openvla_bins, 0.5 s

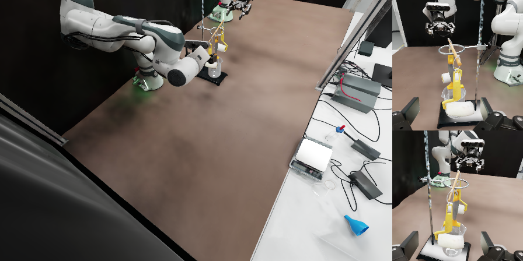R 46 -396 914, 34 -58 74, 94 22 -26, 88. L 231 -714 1104, -52 85 -10, -81 -46 37, 88. Camera 868, -6 -54 -84

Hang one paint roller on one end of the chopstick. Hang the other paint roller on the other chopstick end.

128 128 128 128 128 127 255 128 129 128 128 127 128 254
